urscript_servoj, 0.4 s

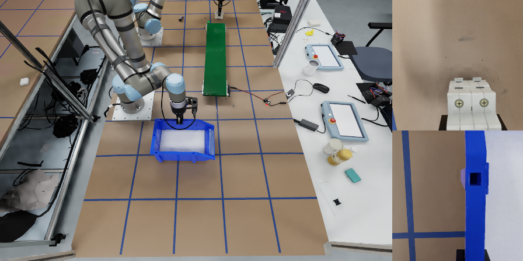R joints 38 -100 130 -121 -90 -50, 332 -576 131, 0 0 -100, -2 -100 0, 15. L joints -57 -125 -89 -57 91 39, 629 634 46, -1 0 -100, -11 -99 0, 37. Camera 429 -1117 995, -1 49 -87, 100 0 -2
servoj([0.6719, -1.7463, 2.2707, -2.1060, -1.5648, -0.8762]) # right
rq_move(212) # right
servoj([-0.9903, -2.1760, -1.5451, -0.9946, 1.5889, 0.6855]) # left
rq_move(146) # left

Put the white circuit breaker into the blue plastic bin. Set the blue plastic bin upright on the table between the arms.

servoj([0.8526, -1.9054, 2.1488, -1.8269, -1.5672, -0.8178]) # right
rq_move(255) # right
servoj([-1.0006, -2.0679, -1.5598, -1.0862, 1.5889, 0.6752]) # left
rq_move(255) # left
